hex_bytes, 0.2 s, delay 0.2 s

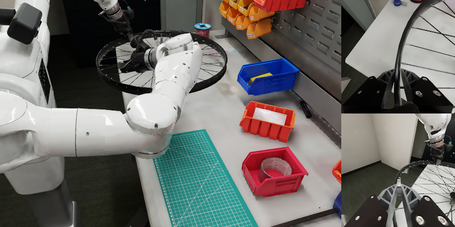R -166 488 939, -71 41 58, 62 -4 78, 8. L -200 584 1380, 33 91 26, 63 0 -78, 10. Camera 653, 0 60 80, 100 0 0

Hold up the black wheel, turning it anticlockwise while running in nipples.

800800800800800800FFF7B47FF7E881A7FF7BDFFF
